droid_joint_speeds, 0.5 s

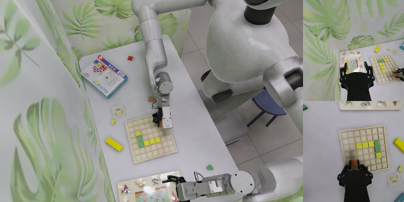R joints 70 21 -105 -99 73 48 -11, 330 79 42, 15 38 -91, 98 -20 7, 23. L joints 30 56 -31 -122 -65 48 1, 428 378 242, 78 -14 -60, -17 -99 1, 71. Camera 482 351 985, -14 -39 -91, -94 34 0

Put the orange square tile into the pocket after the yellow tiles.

[0.02, -0.25, -0.02, 0.24, -0.08, -0.04, 0.14, 0.83, 0.00, 0.00, 0.00, 0.00, 0.00, 0.00, 0.00, 0.00]
